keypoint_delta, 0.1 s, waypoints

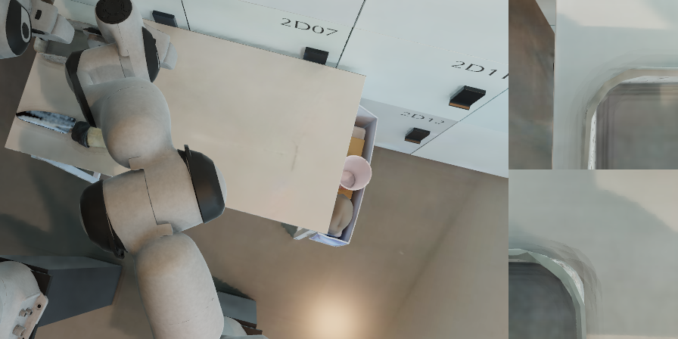R -280 1301 474, -5 100 1, 97 5 -24, 3. L -512 1300 532, 5 100 -2, 97 -5 -25, 3. Camera 1346, 0 99 16, 100 0 0

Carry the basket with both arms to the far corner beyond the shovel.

R501499497473498508525501494 L502499499525498493474501507
